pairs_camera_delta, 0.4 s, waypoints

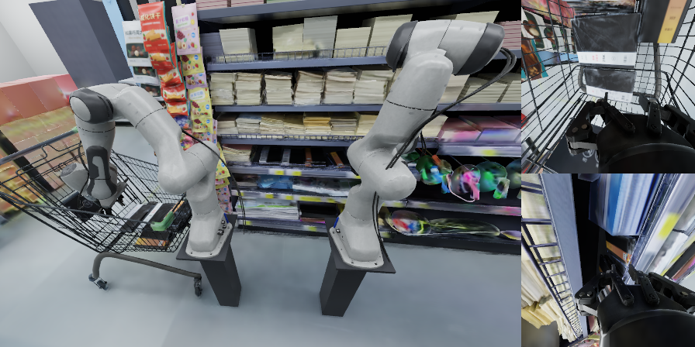R 508 -68 1077, -12 -15 98, 12 98 16, 35. L -778 206 1031, 3 65 76, -17 76 -63, 71. Camera 689, -6 -81 -58

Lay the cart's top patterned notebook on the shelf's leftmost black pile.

R: position x=+1 y=+0 z=+1 rotation rx=+0.1 ry=+0.0 rz=+0.1 grip=+1 | L: position x=-1 y=+7 z=+0 rotation rx=+0.3 ry=+1.0 rz=+0.3
